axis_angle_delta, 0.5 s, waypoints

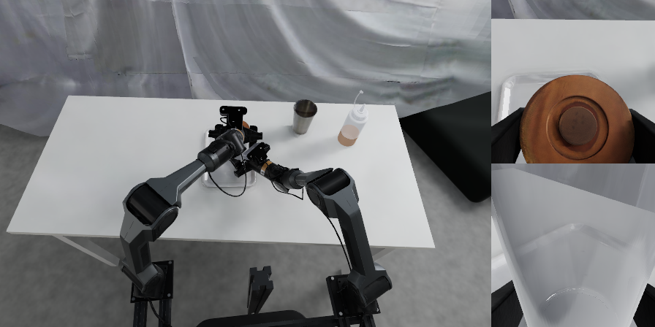R 447 71 47, 62 73 -29, 76 -65 0, 76. L 449 74 171, 71 0 -70, 0 -100 1, 79. Camera -128 12 950, 50 3 -86, 7 -100 0

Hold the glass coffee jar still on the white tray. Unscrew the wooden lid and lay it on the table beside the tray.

right position: 0.3 -0.3 0.1; rotation: -0.45 -0.18 -0.88 1.1; gripper: 6.0
left position: 0.1 -0.3 0.5; rotation: 0.08 -0.04 1.00 20.2; gripper: 6.5
